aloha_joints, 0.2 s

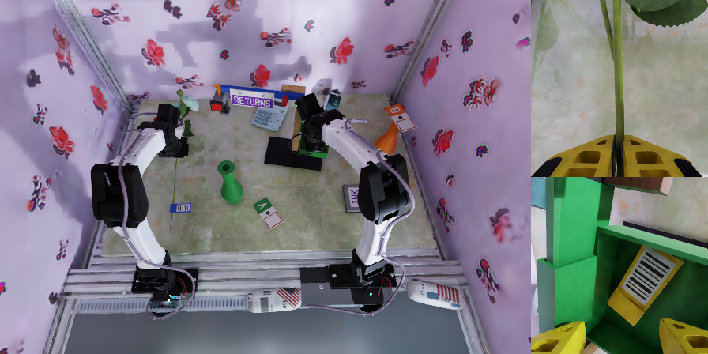R joints 23 105 88 -46 17 106, 434 -185 149, 51 -12 -85, -86 -6 -51, 46. L joints -5 103 79 -44 -8 -2, 422 297 103, 38 11 -92, 1 -99 -12, 4. Camera -188 -22 942, 51 1 -86, -2 -100 -2
[-0.095, 1.806, 1.387, -0.764, -0.134, -0.040, 0.04, 0.395, 1.825, 1.538, -0.810, 0.305, 1.859, 0.50]

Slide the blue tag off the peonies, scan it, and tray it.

[-0.107, 1.682, 1.408, -0.779, -0.157, -0.069, 0.00, 0.395, 1.825, 1.538, -0.810, 0.305, 1.859, 0.50]
